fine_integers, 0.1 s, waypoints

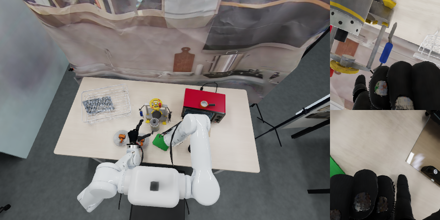R 414 -138 62, 90 -36 -24, 24 -6 97, 69, tips -37 -109 198, -29 -207 198, -4 -127 90, 6 -125 86, 10 -127 69. L 389 133 142, 57 -70 -43, 82 54 20, 88, tips -73 101 184, -66 216 184, -11 134 94, -1 132 79, 10 126 67. Camera -47 -36 1305, 46 2 -89, 7 -100 1
41406,-13752,6250,15526,10889,8109,6940,-3661,-10898,19782,-2930,-20734,19761,-390,-12699,9014,638,-12528,8577,1028,-12653,6912,38928,13293,14240,10780,17306,-4159,8757,-7299,10065,18435,-6564,21593,18440,-1098,13397,9446,-142,13191,7949,986,12574,6710

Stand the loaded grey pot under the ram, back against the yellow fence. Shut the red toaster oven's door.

41455,-13736,6245,15528,10884,8105,7163,-3655,-10898,19783,-2924,-20728,19761,-391,-12699,9013,635,-12529,8573,1038,-12647,6923,39550,12709,12881,10260,17791,-4299,8923,-7278,10078,18446,-6537,21574,18450,-1098,13397,9445,-147,13194,7943,986,12574,6710
